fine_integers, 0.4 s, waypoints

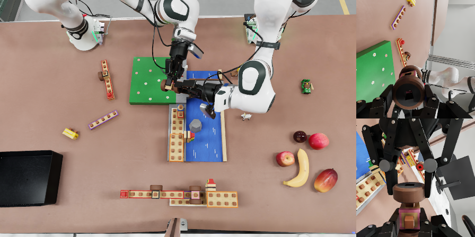R 418 -8 247, 90 -25 -35, 22 -43 88, 32. L 442 28 259, -36 -87 -35, 0 -37 93, 52. Camera 855 34 1047, -33 -1 -94, 0 100 -2
41795,-791,24674,18690,9513,10738,3167,44172,2840,25941,19246,-2436,-3566,5193

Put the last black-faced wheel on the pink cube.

41817,-782,24728,18713,9519,10750,13,44246,2601,25653,19368,-2612,-3501,1134
